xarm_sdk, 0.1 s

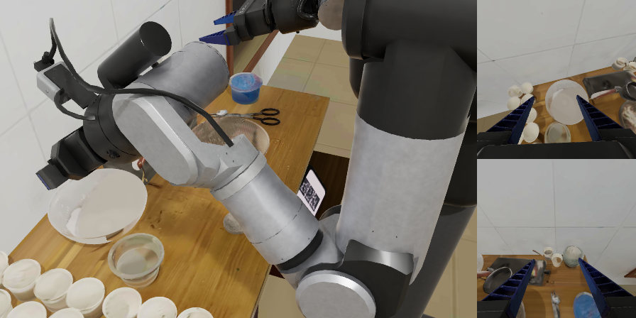R 432 -231 215, 95 11 -30, 12 -99 0, 89. L 430 227 203, 77 -11 -62, -15 -99 -1, 91. Camera 0 586 636, 31 -69 -65, -91 -41 0
right.set_servo_cartesian([432.2, -231.1, 215.1, 179.5, -72.6, 7.4])
right.set_gripper_position(735)
left.set_servo_cartesian([430.4, 227.1, 202.5, -179.3, -51.5, -9.2])
left.set_gripper_position(746)

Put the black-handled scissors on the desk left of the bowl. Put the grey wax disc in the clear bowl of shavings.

right.set_servo_cartesian([419.6, -233.6, 201.0, 178.2, -68.7, 9.6])
right.set_gripper_position(394)
left.set_servo_cartesian([407.0, 213.3, 188.3, -177.3, -49.3, -16.7])
left.set_gripper_position(592)
